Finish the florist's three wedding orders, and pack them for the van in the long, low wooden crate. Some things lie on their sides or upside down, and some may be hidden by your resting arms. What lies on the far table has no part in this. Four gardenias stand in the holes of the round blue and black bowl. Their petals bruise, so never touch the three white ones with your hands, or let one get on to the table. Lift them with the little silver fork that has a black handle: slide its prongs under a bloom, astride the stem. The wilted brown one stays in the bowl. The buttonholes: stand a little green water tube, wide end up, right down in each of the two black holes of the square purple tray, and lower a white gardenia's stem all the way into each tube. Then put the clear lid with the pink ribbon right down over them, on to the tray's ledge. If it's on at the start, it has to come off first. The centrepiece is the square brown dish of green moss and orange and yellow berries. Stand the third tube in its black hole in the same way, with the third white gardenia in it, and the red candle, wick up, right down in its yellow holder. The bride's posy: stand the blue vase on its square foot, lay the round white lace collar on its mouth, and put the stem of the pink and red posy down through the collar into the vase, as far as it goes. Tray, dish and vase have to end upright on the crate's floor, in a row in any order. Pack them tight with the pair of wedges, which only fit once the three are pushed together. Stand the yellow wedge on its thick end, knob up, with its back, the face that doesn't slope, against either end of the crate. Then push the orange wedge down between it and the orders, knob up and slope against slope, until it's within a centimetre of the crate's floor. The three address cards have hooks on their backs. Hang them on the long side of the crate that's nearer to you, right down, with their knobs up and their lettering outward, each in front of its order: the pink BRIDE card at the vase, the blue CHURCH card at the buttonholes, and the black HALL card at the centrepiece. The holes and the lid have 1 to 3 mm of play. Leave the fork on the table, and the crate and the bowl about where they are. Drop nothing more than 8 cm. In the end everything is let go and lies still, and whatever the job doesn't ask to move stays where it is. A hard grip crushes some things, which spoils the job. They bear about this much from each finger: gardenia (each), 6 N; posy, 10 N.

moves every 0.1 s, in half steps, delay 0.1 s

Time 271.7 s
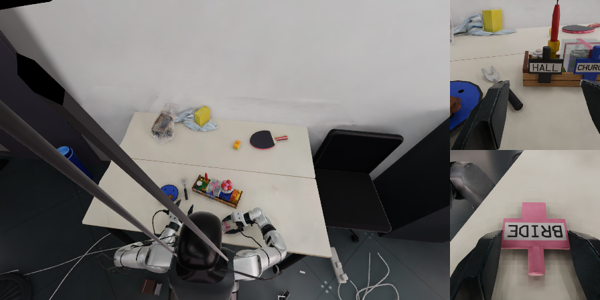C551 R507748331412542478476501597053e559710300 L463733356536500593593498464062e417708292

R498452506510492491490
R493442518521486485490
R494448532538474466490
R496462536549468449490
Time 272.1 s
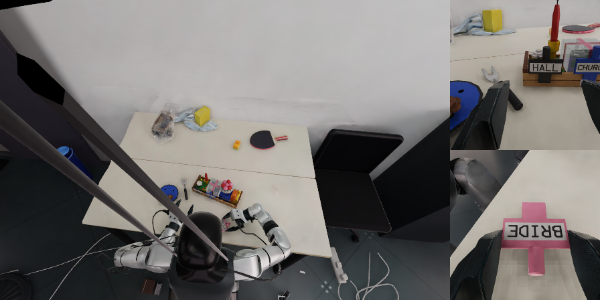C551 R507741332418551476470497595053e561704302 L463733356536500593593498464062e417708292

R496474540557464441490
R498480542559462437490
R499482546558464435490
R501484548558464435490
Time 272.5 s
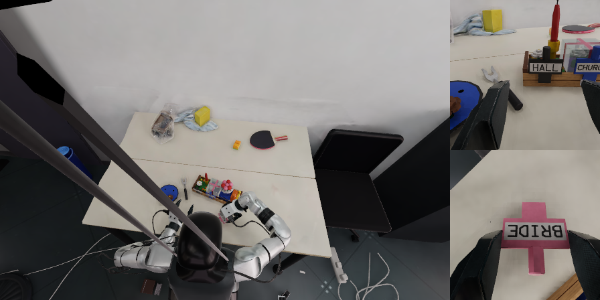C551 R506736340447583484446481582053e560695311 L463733356536500593593498464062e417708292

R503486552558466435490
R505484558560466435490
R505484562560468435490
R508482566562470432490e446452541
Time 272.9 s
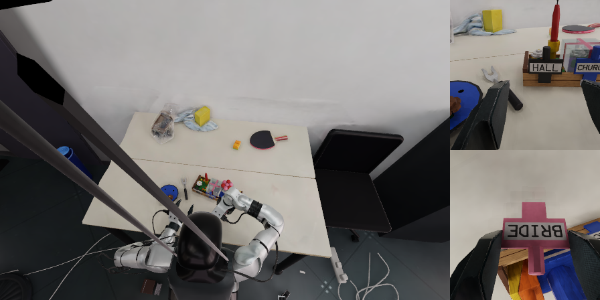C551 R506734348485598509421483559053e552688320 L463733356536500593593498464062e417708292

R507482562555474441490e450452533
R511486553547478449490
R510506534530488468490
R505514526521494481490
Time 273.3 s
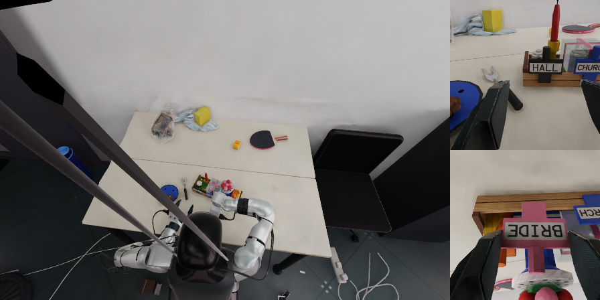C551 R507732357514591538409497541053e544682325 L463733356536500593593498464062e417708292

R501506516512498491490e486490505
R501500510508498498490e492486502
R500494508
R496494504
